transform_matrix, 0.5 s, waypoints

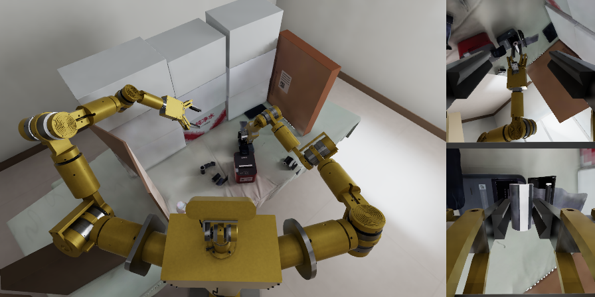R 679 -128 105, 43 10 -90, 88 19 44, 27. L 573 129 390, 34 -56 -75, 90 -6 44, 73. Camera -193 -15 1255, 56 2 -83, 2 -100 -1
right matrix: -0.219 0.875 0.431 0.679 0.976 0.193 0.102 -0.128 0.006 0.443 -0.896 0.105; gripper: 0.027
left matrix: 0.291 0.896 0.336 0.573 0.824 -0.056 -0.564 0.129 -0.487 0.441 -0.754 0.390; gripper: 0.073

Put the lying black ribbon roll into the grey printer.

right matrix: -0.230 0.859 0.457 0.697 0.973 0.202 0.111 -0.126 0.003 0.470 -0.883 0.059; gripper: 0.021
left matrix: 0.287 0.897 0.336 0.573 0.825 -0.053 -0.563 0.128 -0.487 0.438 -0.755 0.390
